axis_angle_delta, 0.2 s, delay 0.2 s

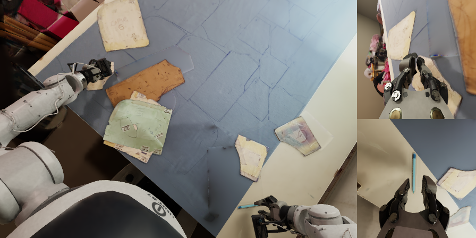R 304 -310 52, -23 34 -91, 63 77 12, 31. L 356 560 49, 86 8 -50, -33 -67 -66, 0. Camera 216 22 882, 18 15 -97, 64 -77 0

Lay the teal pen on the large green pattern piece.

right position: -0.2 0.0 -0.5; rotation: 0.57 -0.76 -0.30 0.2; gripper: 3.0
left position: 0.0 0.0 0.0; rotation: -1.00 0.01 0.04 0.1
